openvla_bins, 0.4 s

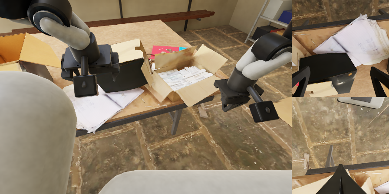R 241 34 438, 0 70 71, -99 12 -12, 0. L -138 -51 409, -4 50 87, -99 12 -12, 89. Base. Camera 553, 0 -70 -71

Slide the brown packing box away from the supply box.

128 128 128 128 128 128 0 128 128 128 128 128 128 252 138 116 132
